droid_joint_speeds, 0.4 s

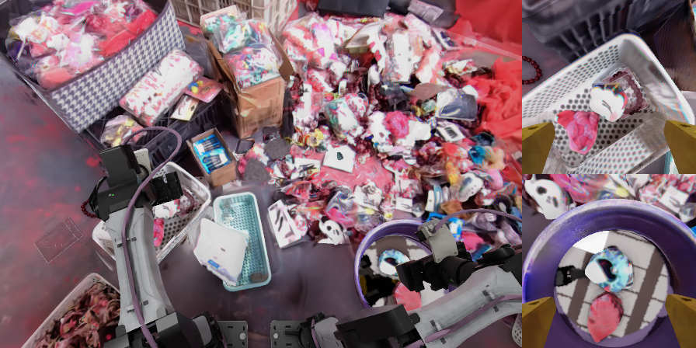R joints -68 92 85 -82 -21 -87, 162 -371 185, 35 13 -93, 34 -94 0, 92. L joints 23 86 76 -53 2 4, 334 266 187, 43 14 -89, 31 -95 0, 92. Camera 63 5 884, 41 -1 -91, 0 -100 1

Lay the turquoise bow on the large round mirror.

[0.00, 0.00, 0.01, 0.00, 0.00, 0.00, 0.02, 0.00, 0.00, 0.00, 0.00, 0.00, 0.00, 0.02]
